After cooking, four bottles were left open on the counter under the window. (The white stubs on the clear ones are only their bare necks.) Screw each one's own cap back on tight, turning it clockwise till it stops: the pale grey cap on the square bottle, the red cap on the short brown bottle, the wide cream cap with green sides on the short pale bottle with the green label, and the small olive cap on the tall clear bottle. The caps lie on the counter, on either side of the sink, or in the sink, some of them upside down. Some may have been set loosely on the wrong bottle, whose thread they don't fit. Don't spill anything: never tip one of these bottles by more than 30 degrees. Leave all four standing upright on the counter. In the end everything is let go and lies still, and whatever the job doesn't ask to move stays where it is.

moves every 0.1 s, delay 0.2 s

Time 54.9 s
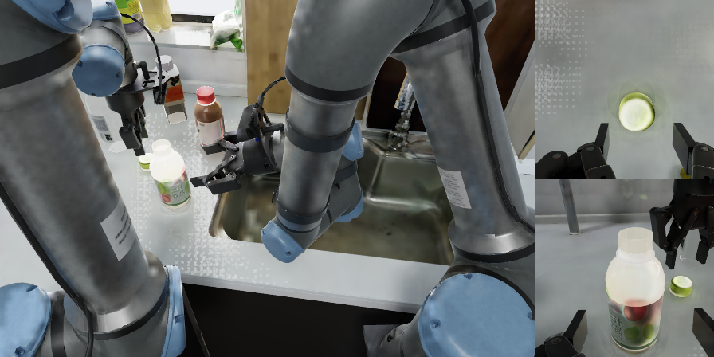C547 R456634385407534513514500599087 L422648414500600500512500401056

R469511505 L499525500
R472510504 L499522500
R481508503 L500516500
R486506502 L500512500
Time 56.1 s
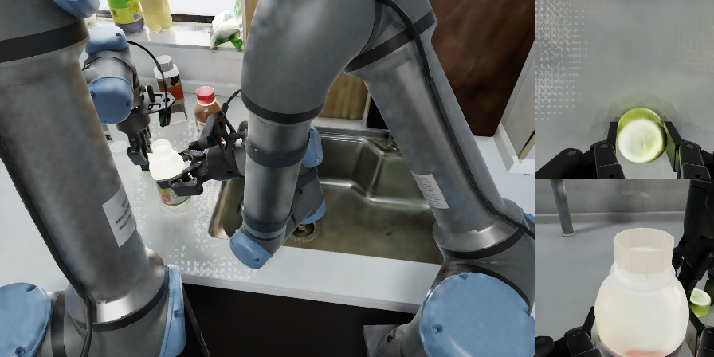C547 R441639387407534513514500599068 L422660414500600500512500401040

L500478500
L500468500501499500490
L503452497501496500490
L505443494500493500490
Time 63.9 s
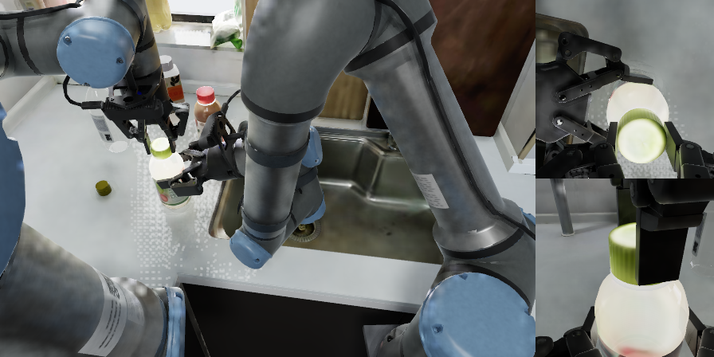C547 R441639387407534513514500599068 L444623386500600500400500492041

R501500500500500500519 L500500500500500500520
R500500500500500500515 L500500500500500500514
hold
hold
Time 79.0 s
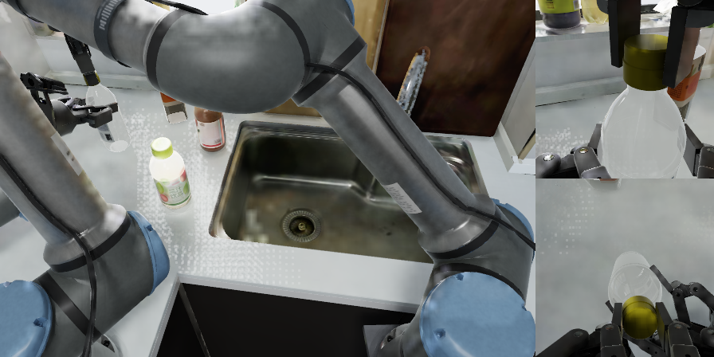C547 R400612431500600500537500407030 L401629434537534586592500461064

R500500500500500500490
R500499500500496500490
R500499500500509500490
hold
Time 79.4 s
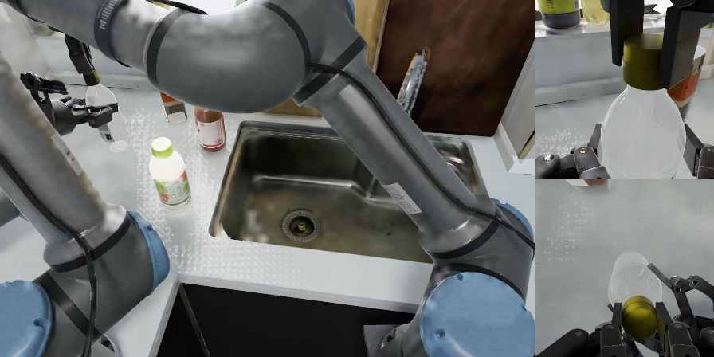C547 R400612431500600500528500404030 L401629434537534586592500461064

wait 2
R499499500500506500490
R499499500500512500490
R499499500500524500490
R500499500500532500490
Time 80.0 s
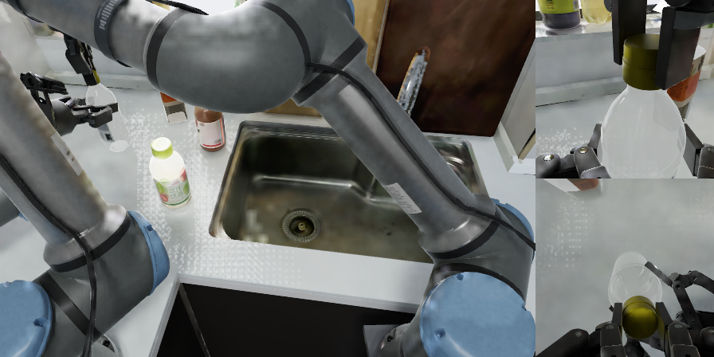C547 R400612431501600500522500402030 L401629434537534586592500461064

R500499500500539500490
R500499500500539501490
R499499500501539501490
R500500500500500500490
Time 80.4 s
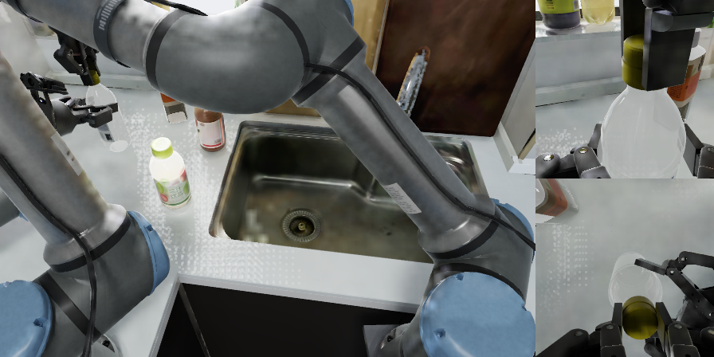C547 R400612431501600500485500401030 L401629434537534586592500461064

R500500500500500500490
R500500500500494500490
R500500500500511501490
hold
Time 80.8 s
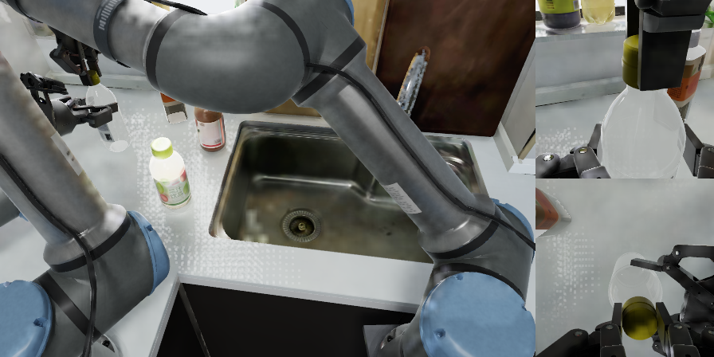C547 R400612431500600500467500406030 L401629434537534586592500461064

R500500500500510500490
R500500500500521500490
R500500500500518500490
R500500500500508500490
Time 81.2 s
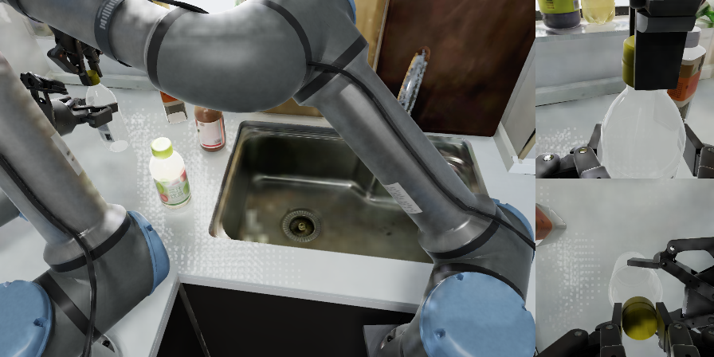C547 R400612431500600500457500410030 L401629434537534586592500461064

hold
hold
R500499500500500500520 L500500500500500500524
R500499500500500500520 L500500500500500500524
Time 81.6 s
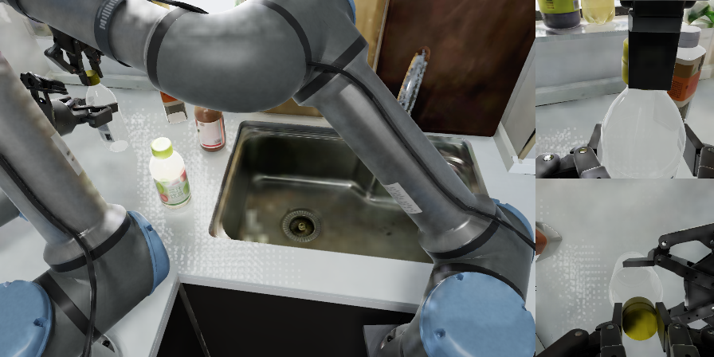C547 R400612431500600500451500413030 L401629434537534586592500461064

R500499500500500500520 L500500500500500500524
R499499500500500500515 L500500500500500500518
hold
hold
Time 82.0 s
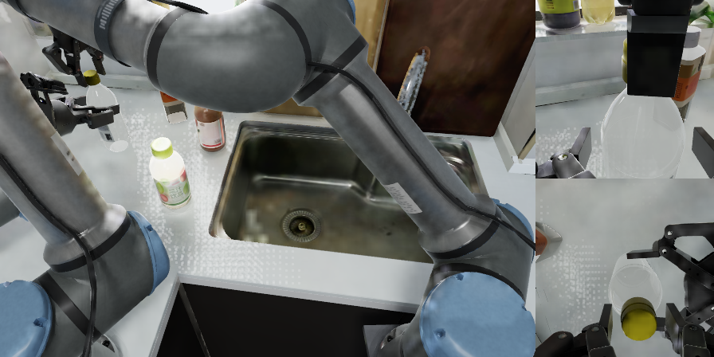C547 R400612431500600500451500413050 L401629434537534586592500461088

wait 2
R500499500 L499499497
R500496500 L497497494
R500491499 L493494486
R500486499 L491492481
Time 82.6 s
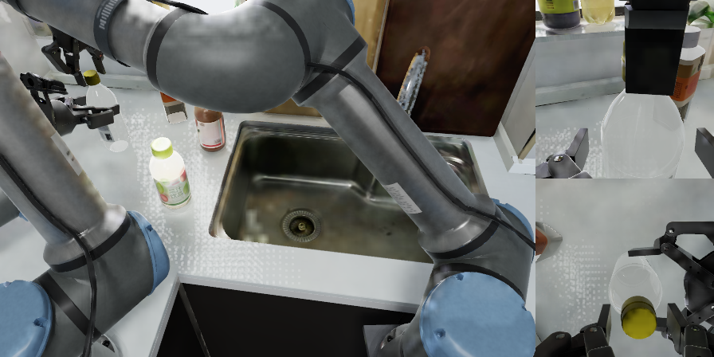C547 R400611431500600500451500413050 L400629433537534586592500461088

R501481499 L488490474
R501478499 L487489472
R508476496 L487487472
R513476492 L488486475
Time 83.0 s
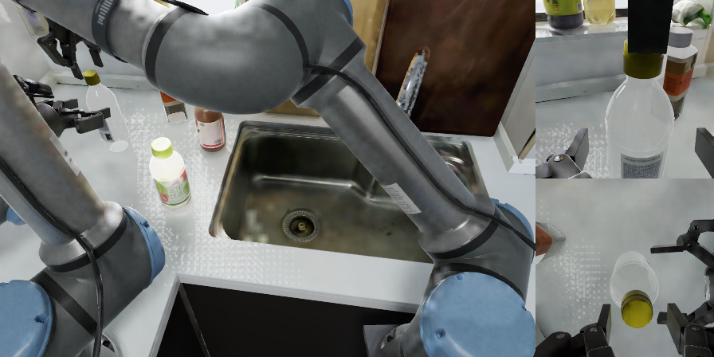C547 R401605431500600500451500413050 L397625425537534586592500461088

R521476488 L490484479
R524475487 L491483481
R525477487 L494483485
R523478489 L494485487
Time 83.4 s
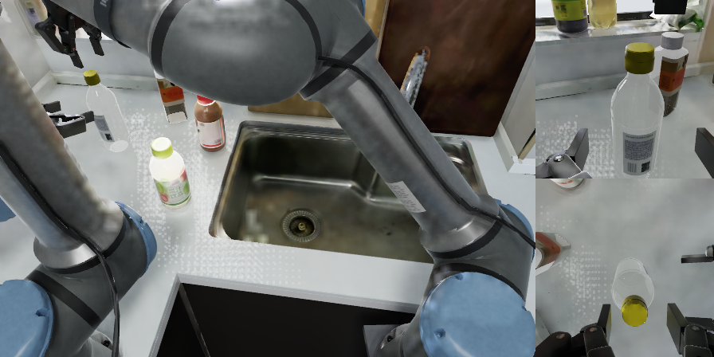C547 R407597428501600500451500413050 L393620417537534586592500461088

R516484492 L496489491
R511489495 L496492494
R505494498 L498496497
R502496499 L498498499
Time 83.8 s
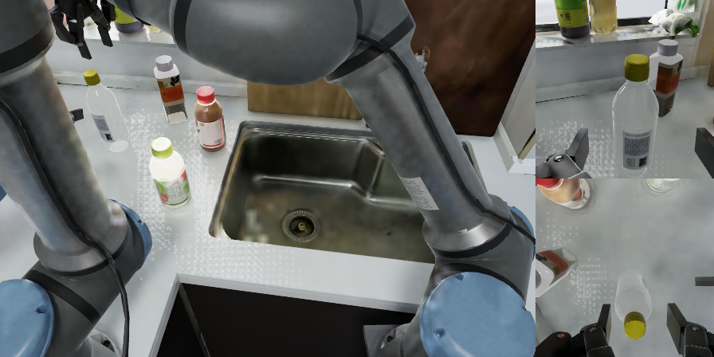C547 R413592424501600500451500413050 L392616413537534586592500461088

R501498500
hold
hold
hold
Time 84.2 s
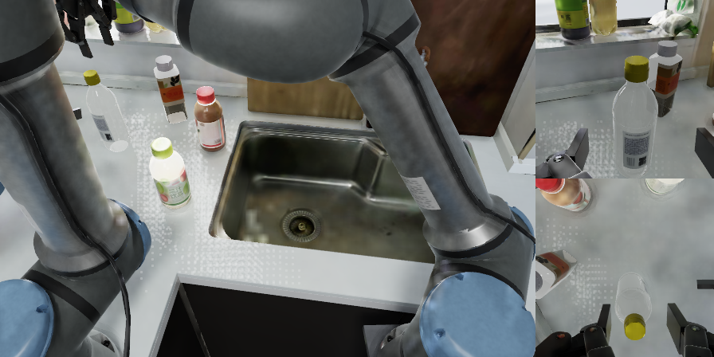C547 R413591424501600500451500413050 L392615413537534586592500461088

hold
hold
hold
hold
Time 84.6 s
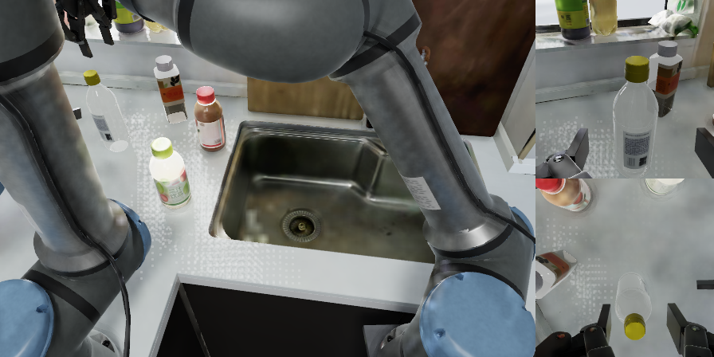C547 R414591424500600500451500413050 L391615413537534586592500461088

hold
hold
hold
hold
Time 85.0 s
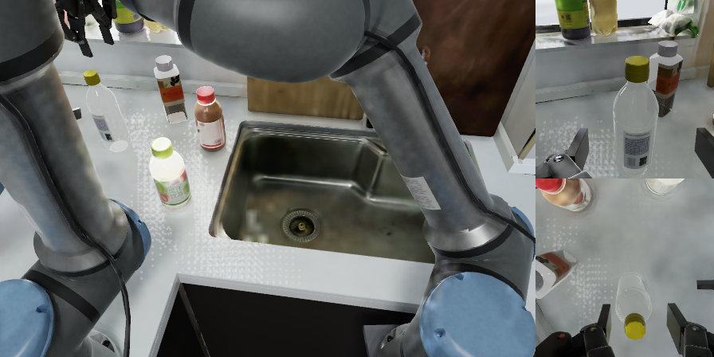C547 R414591424500600500451500413050 L391615413537534586592500461088

hold
hold
hold
hold
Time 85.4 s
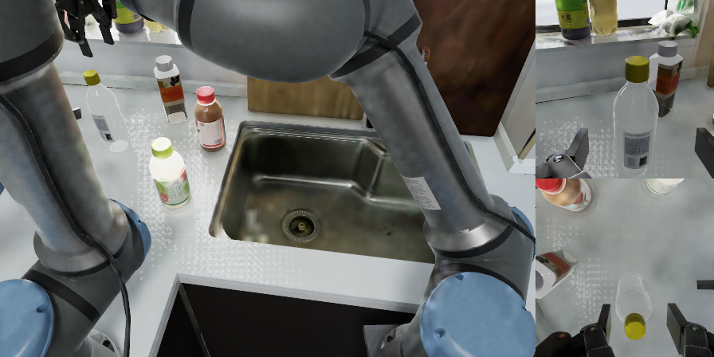C547 R414591424500600500451500413050 L391615413537534586592500461088

done
